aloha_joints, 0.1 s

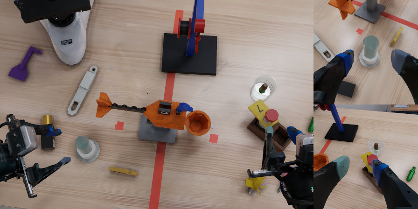R joints -26 62 -22 101 56 -8 17, 276 -219 174, 88 24 -41, 23 -97 -8, 34. L joints -12 -66 68 71 -26 -25 -41, 211 192 107, 42 -76 -49, -87 -49 0, 52. Camera 56 -18 910, 31 4 -95, 12 -99 0
[-0.215, -1.152, 1.191, 1.245, -0.450, -0.435, -0.716, 0.56, -0.461, 1.076, -0.377, 1.764, 0.986, -0.148, 0.295, 0.37]

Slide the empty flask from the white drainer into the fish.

[-0.225, -1.130, 1.194, 1.211, -0.427, -0.451, -0.729, 0.57, -0.745, 1.358, -0.255, 1.707, 0.972, 0.117, 0.699, 0.38]
